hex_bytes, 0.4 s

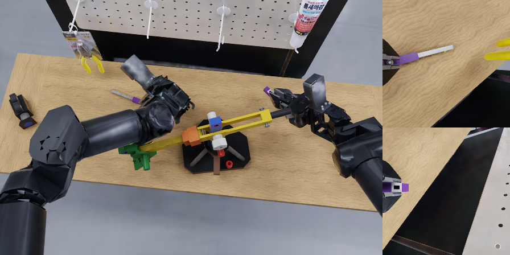R 239 978 473, -57 50 65, 76 3 65, 13. L -128 1007 469, -38 87 32, 62 -2 78, 7. Camera 1164, 0 93 36, 100 0 0

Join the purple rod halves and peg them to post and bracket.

800800800800800800FFF8CE7EA691807800804FFF
